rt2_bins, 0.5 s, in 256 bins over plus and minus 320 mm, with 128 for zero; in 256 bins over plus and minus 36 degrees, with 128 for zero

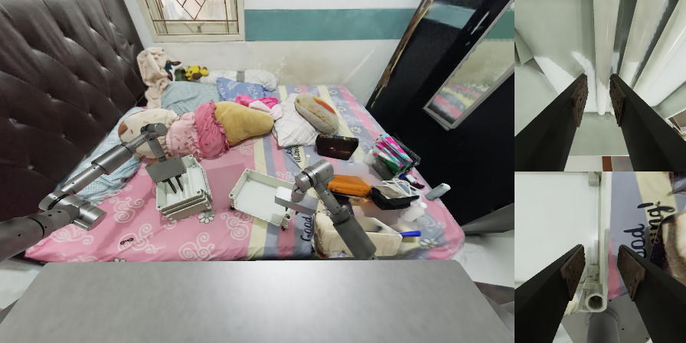R 432 -158 118, 23 -9 -97, -39 -92 -1, 36. L 563 390 89, -36 -22 -91, 39 -92 7, 24. Base. Head 0 49. Camera 82 -2 774, 66 -1 -75, -1 -100 0

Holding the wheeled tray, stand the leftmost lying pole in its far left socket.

0 128 128 124 127 129 128 138 127 129 125 128 129 128 176 128 128 128 128 128
